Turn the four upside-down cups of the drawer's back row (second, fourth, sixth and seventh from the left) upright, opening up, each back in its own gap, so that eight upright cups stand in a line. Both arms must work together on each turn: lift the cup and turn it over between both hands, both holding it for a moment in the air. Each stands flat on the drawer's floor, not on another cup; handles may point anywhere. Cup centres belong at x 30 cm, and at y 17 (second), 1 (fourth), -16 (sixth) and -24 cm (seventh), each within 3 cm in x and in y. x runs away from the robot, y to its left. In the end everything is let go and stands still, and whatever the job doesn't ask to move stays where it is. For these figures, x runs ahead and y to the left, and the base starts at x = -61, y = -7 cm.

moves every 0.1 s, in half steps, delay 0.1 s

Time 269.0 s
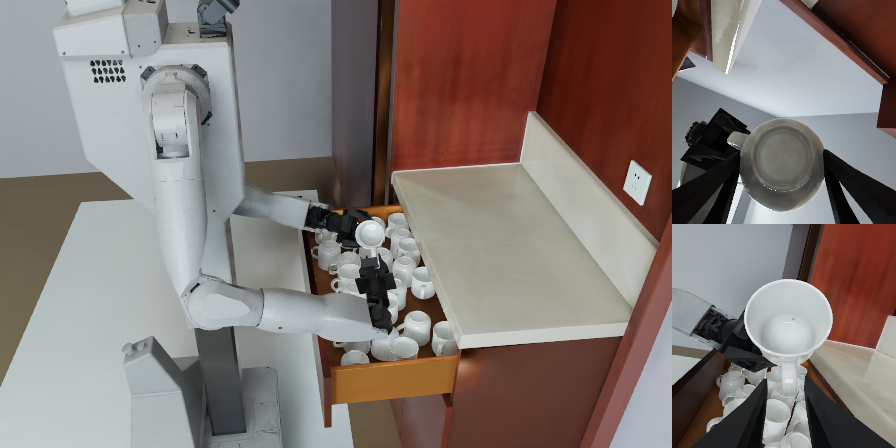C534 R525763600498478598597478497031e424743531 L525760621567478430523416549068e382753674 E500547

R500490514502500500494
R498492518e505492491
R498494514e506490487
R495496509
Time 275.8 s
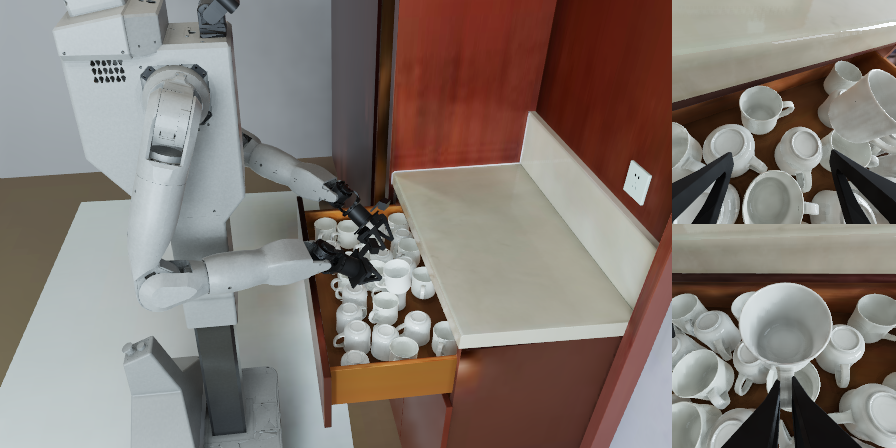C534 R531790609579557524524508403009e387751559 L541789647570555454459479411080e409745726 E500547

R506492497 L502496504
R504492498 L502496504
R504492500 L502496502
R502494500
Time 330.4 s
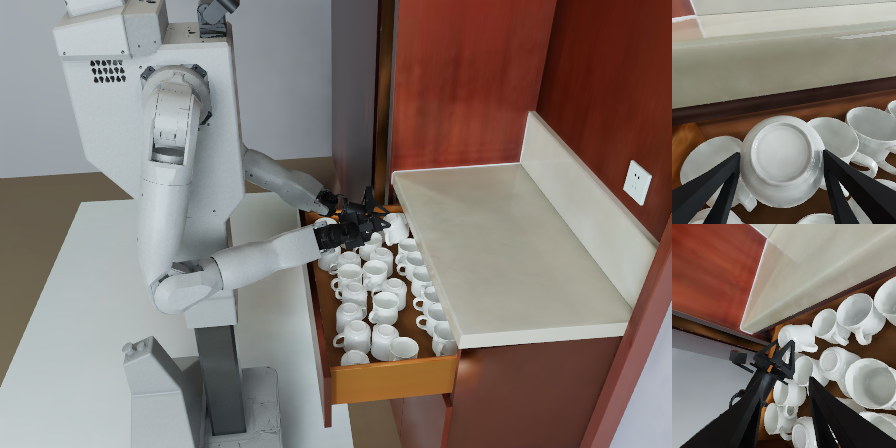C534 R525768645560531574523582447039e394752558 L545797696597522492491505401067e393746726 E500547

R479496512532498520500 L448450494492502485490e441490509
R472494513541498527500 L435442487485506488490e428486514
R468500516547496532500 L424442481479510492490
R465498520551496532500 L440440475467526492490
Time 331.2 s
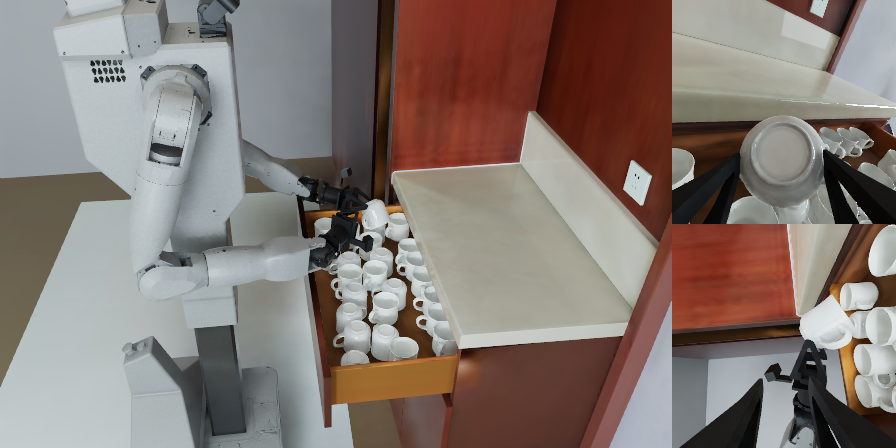C534 R513763651551496586485598513039e384752570 L528775688589500455457465416067e380739737 E500547

R466502512547494530500 L485428488455542493490
R492496521535498524500 L487436492460538493490
R502492549526498519500e521502508 L489440495464532494490
R513484558515498510500e536506498 L494452499474524495490e515502494
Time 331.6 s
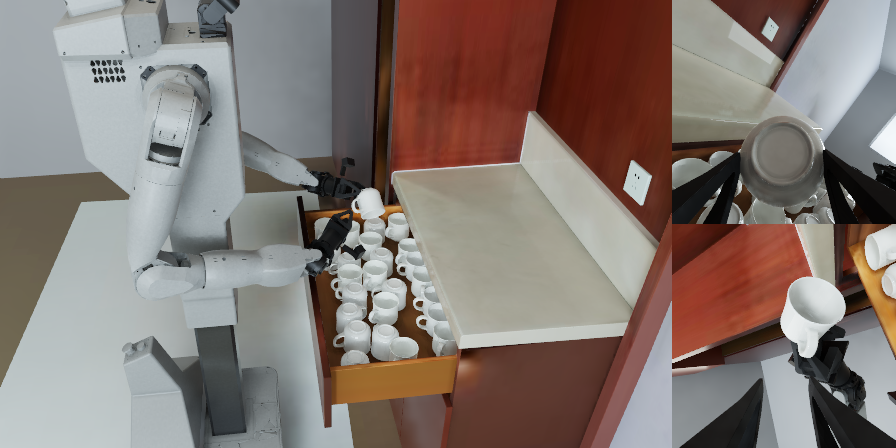C534 R509764656551482584467586538039e384752571 L524763684573480434436445446067e384738741 E500547

R523484545 L496462500482516496490e511504491
R530490503 L500478500490506497490
R514494500 L498486498494502497490
R504498500 L498492498
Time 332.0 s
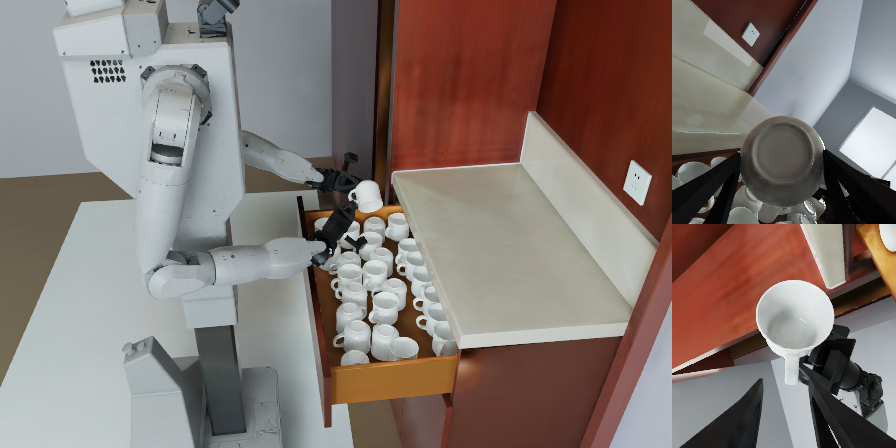C534 R513761662550480584466585540039e388753572 L524760684568474431432443455067e385738740 E500547

R500500502 L498492498
L500490500
L500490500
L500492500
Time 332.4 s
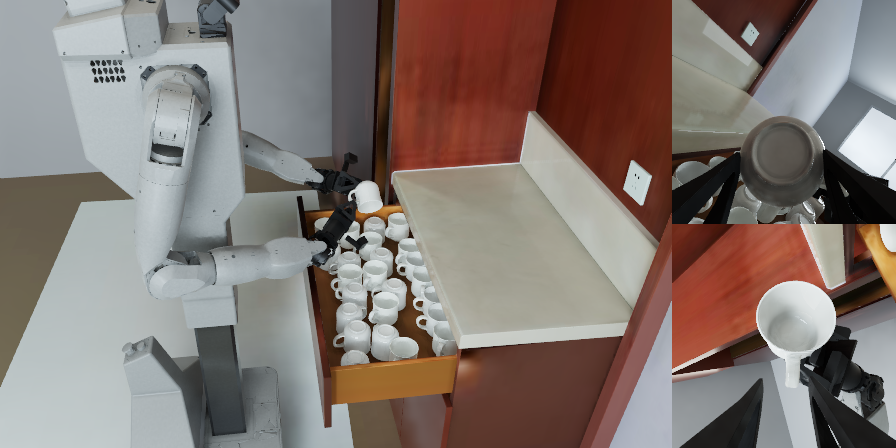C534 R513761662550480584466585540039e388753572 L523760684568473431432442455067e385738740 E500547

L500494500
L500494500
L500494500
L500496500
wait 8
R504496504500500504500
R505498511499498508500
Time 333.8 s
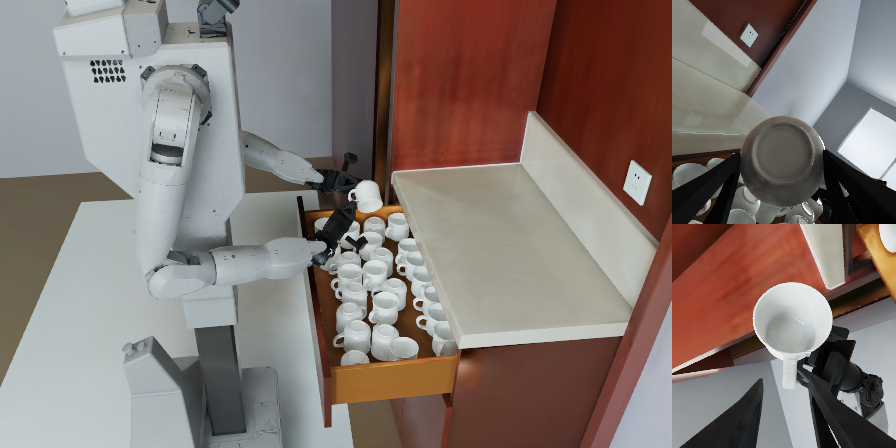C534 R512762662550481585466585539039e388753572 L523759684567473431431443455067e385738740 E500547

R506496517499498508492
R508492517499498506492e514500498
R510488517499498506495e516500498
R507490511
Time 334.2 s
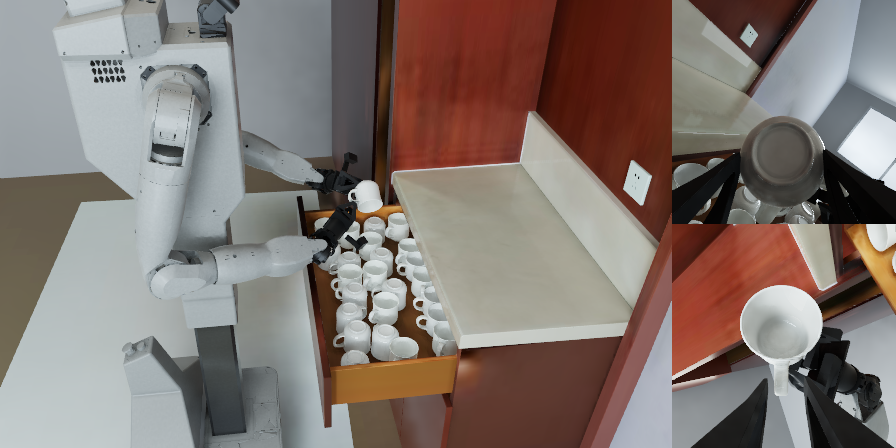C534 R513762666549485586460584537031e389753573 L523759684567473431431443455067e385738740 E500547

R507492505500500500495
R509492507500500500495
R511490511
R509492509
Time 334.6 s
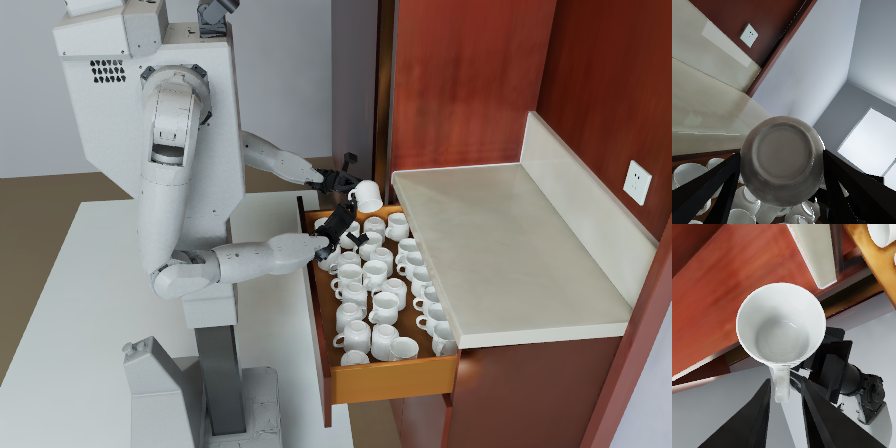C534 R514762667549486586460584537026e391753573 L523759684567473431431443455067e385738740 E500547

R504496504
R500496504
R500496502
R500496502
R500496502
R500496502
R502496502
R502496502
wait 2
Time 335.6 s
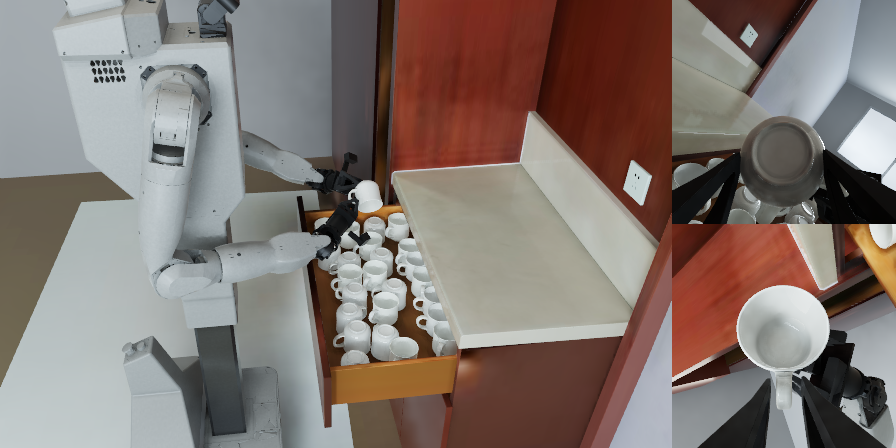C534 R515762667549486586460584537026e392753574 L523759684567473431431443455067e385738740 E500547

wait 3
R500498500500500500474
R500498500500500500474
R500496498500500500488
R500498500500500500491
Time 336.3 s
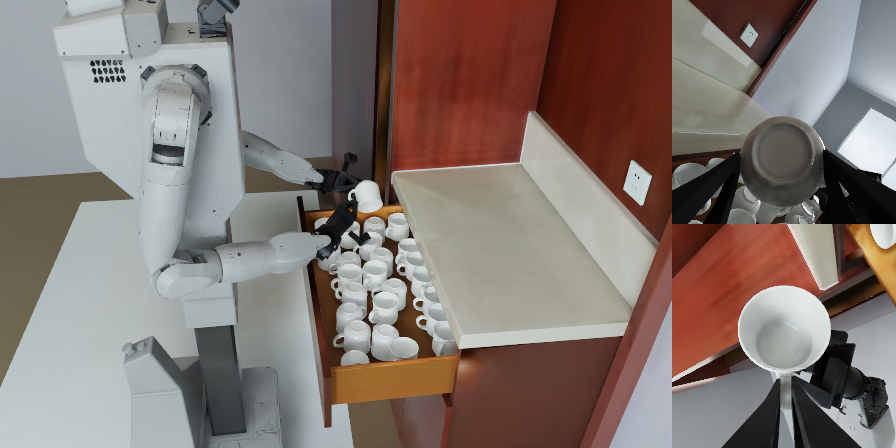C534 R515762667549486586460584537009e392753574 L523759684567473431431443455067e385738740 E500547

R498498500500500500491 L500496500
R500498500500500500491
R500498500
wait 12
L500498500500500500515
L500498500500500500515
L500496500500500500513
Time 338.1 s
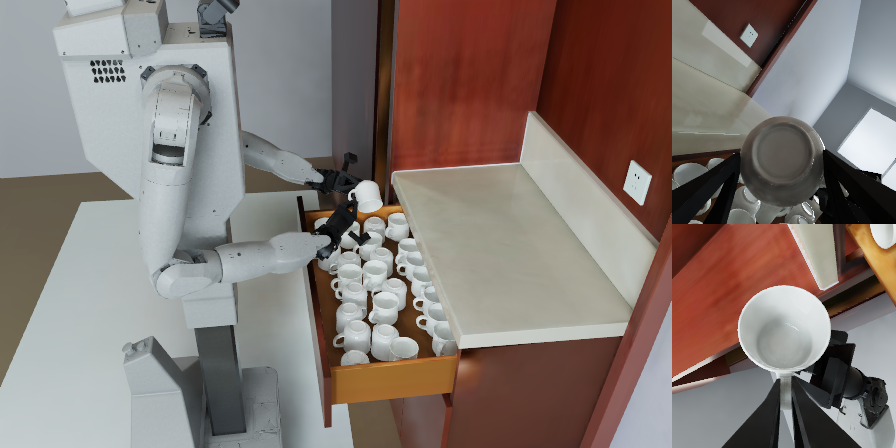C534 R515764667549488586459584535009e392753574 L524758684567472432431443456078e385738740 E500547

R500490498 L500504498
R500484498 L498506498
R500484498 L500504500
R500488498
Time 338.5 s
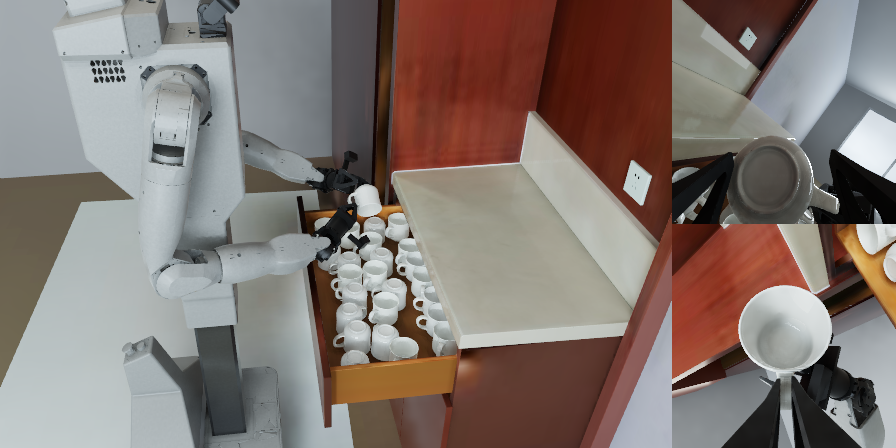C534 R515764667550488586459584535009e392753574 L524758684567471432431443456080e386738740 E500547

R500494500
R500496500
R500496500 L492496513
L487494525
R500500504494500495491 L478498548506496505500
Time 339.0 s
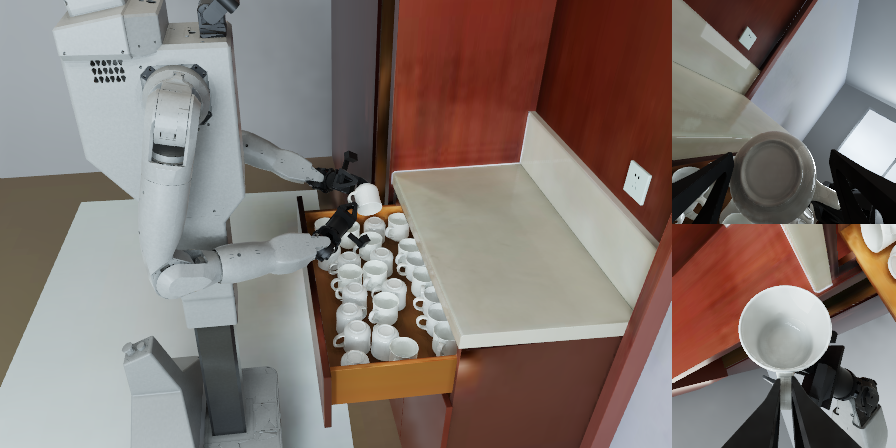C534 R515764667550488586459584536009e392753573 L523758686567472432431443456080e384737742 E500547

R501506508487500492491 L474500566511490507500
R502514516476502485491 L482514566522478517500
R505516523468502478491 L491526557534466522500
R509518525459502471491 L490524549538464522500
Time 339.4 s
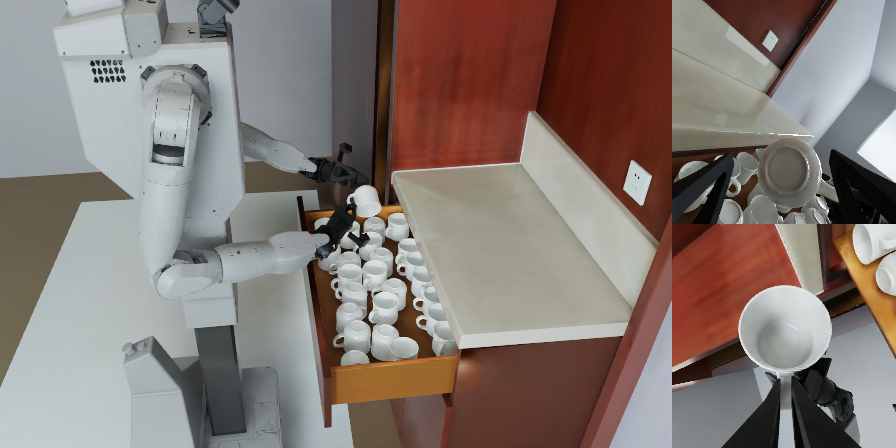C534 R514768670549497587468592522009e393754573 L522760700580489441446445436080e377731748 E500547

R513522528453502467491 L490522549535464524500e451468521
R515522528450502464491 L490524553535464524500e456472513
R517522526450502466491 L490520555535464524500
R518524522450504466491 L484520551535464524500
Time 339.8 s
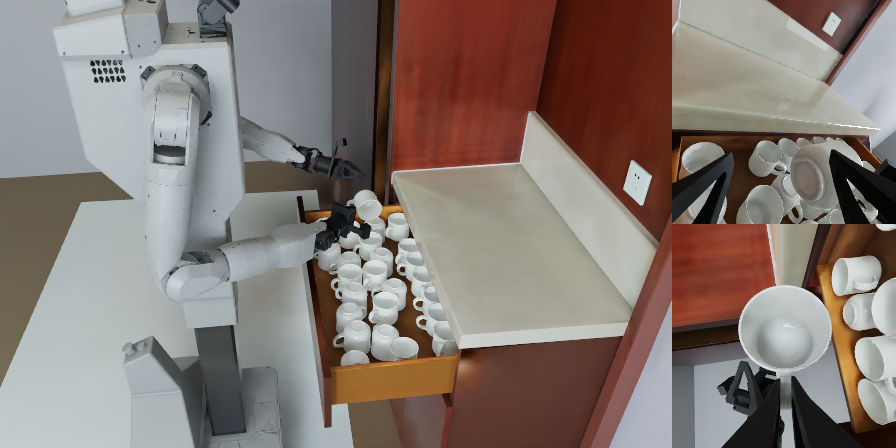C534 R515775677551518584493598483009e398754570 L521766713594520471481461410080e369725752 E500547

R520522522450504464491 L484518555535464524500
R520522522450504464491e530500505 L488512551532470522500
R522520521450504464491e529500511 L489508543526474517500
R524520521450506464491 L492502533519480512500e493504489
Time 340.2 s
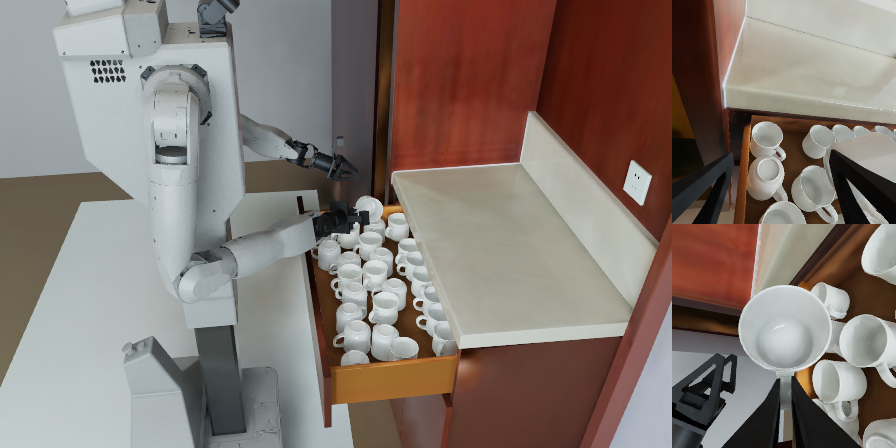C534 R517781681557533575514587452009e404754570 L519769723593536496504479402080e366724753 E500547

R524518521450504464491 L492502521513486510500
R526514519450504464491 L495502507507492505500
R530512516450506464491
R531512514450506462491
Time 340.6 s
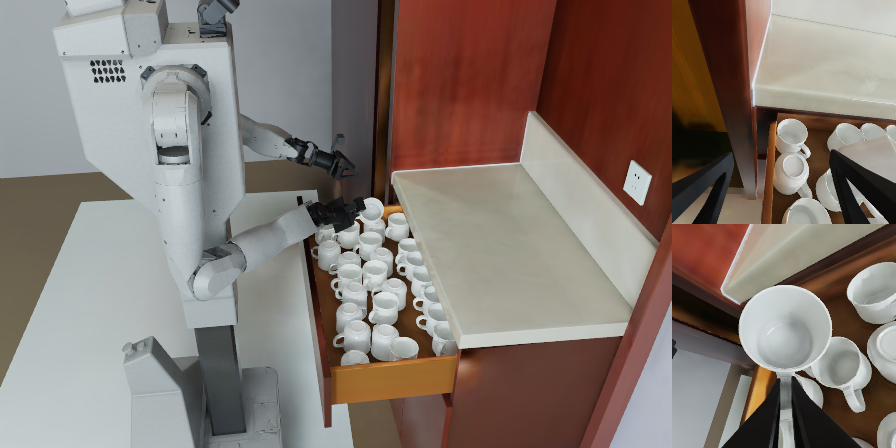C534 R519787685566544560531557424009e410754572 L518769726592540505511486402080e366724752 E500547

R530508518452504462491
R528502519457504467491
R529498513463504470491e526496533
R523494511472504477491e517496528
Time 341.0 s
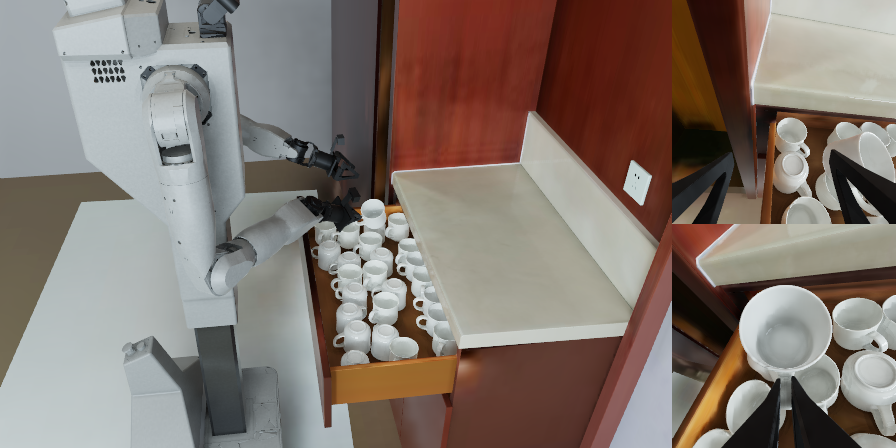C534 R521790689576545547541523412009e417754575 L518769726591540505511486402080e366724752 E500547

R517494506482506482491
R512492503491504489491
R512488499497502494491
R512486497499504494491
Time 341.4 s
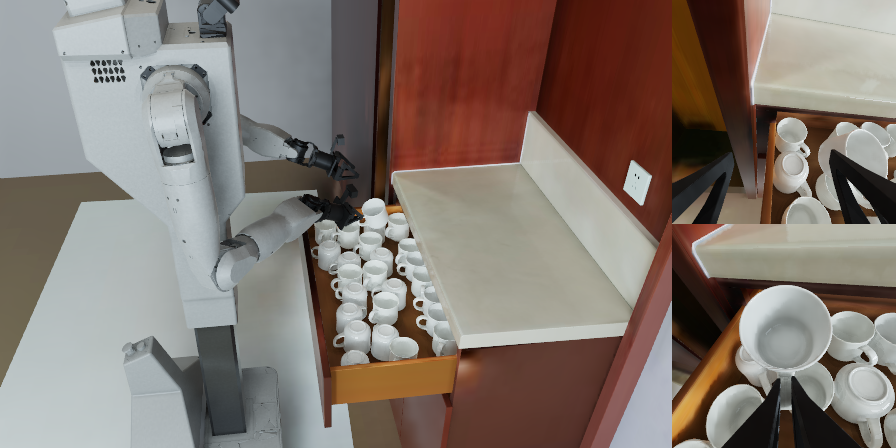C534 R522792691578545542541513410009e418754578 L518769726591540505511486402080e366725752 E500547

R515486496501504494491
R513486495501504494491
R513488495501504494491
R508490499
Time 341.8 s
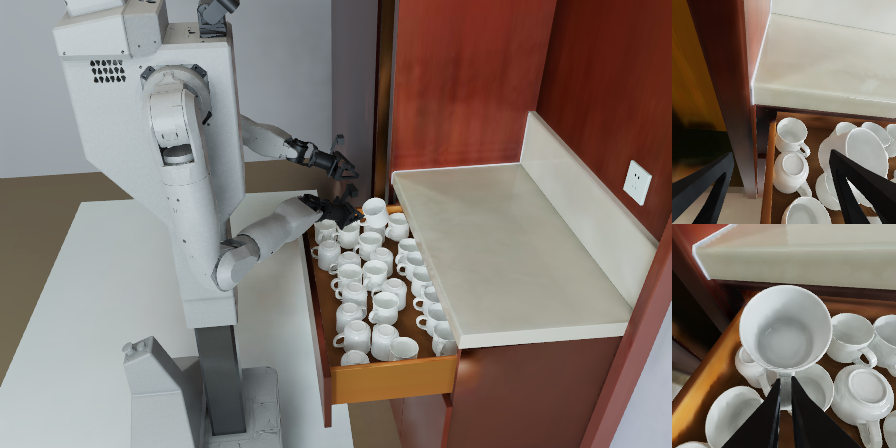C534 R522791691579544542541512410009e419754578 L518769726591540505511486402080e366725752 E500547

R506492499
R502494498
R502496500
R500496500
hold
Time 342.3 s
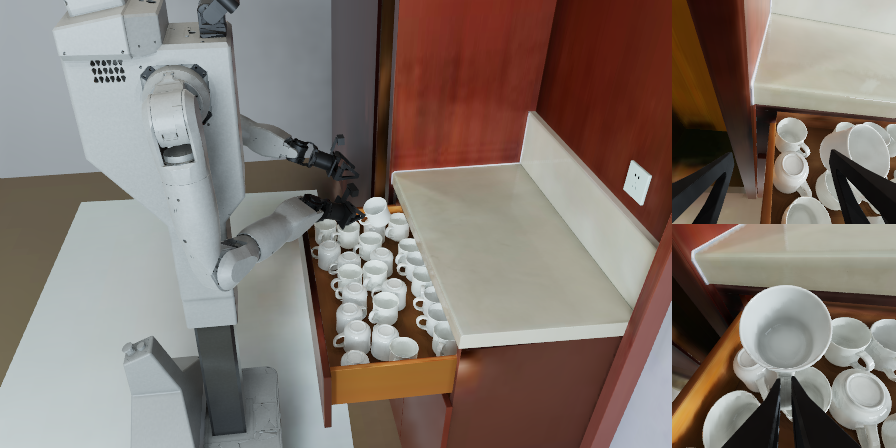C534 R523790690580543542541512409009e419754578 L518769726591540505511486402080e366725752 E500547

hold
R508502497494496501491
R519508496488490503491
R535514492477484503491
R548518489471480505491
